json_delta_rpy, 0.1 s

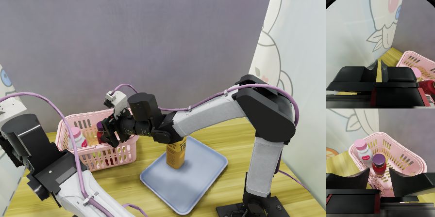R 279 189 169, 54 80 -27, 83 -56 0, 64. L 187 408 250, 72 68 -11, 69 -73 0, 10. Camera -237 92 635, 79 -14 -60, -18 -98 0

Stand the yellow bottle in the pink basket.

{"right": {"position": {"x": -8.5, "y": -18.0, "z": 11.4}, "rotation": {"roll": 0.1, "pitch": -0.2, "yaw": -0.5}, "grip": 0.67}}
